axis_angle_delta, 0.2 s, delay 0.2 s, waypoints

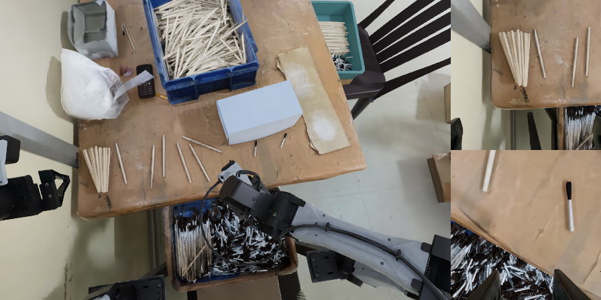R 239 -34 63, 40 23 -89, 53 -85 2, 39. L 276 359 294, 45 -1 -89, 0 -100 1, 98. Camera 150 12 760, 29 -4 -96, -15 -99 0

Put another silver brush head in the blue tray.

right position: 3.3 -0.7 -0.5; rotation: 0.01 0.38 0.92 3.4; gripper: 4.0
left position: 0.0 0.0 0.0; rotation: 0.01 -0.96 0.26 0.1
